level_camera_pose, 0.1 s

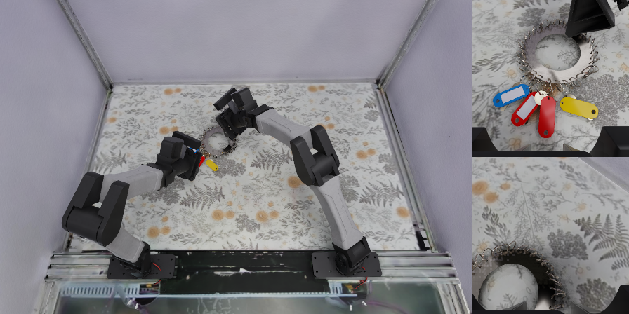R -33 942 661, -53 73 44, 64 0 77, 55. L -173 947 498, 33 72 61, 88 -1 -47, 39. Camera 974, -2 87 50, 100 2 0
R492736415447573544564500577055 L457737374533572561588499453039

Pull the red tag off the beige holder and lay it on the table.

R490738417447572544564500577055 L457739376533572561589499454039
